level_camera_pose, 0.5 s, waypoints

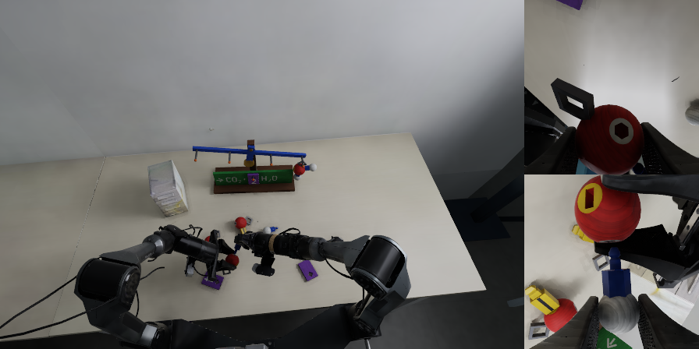R -91 864 327, -78 55 30, -60 -79 -10, 29. L -125 896 275, 72 69 -7, -8 18 98, 45. Camera 983, -2 83 56, 100 3 0
R477716332422555530440421490029 L469724319572569493492518598045

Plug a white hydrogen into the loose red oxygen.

R477717331422556529440421491000 L469724318572569493492519598000
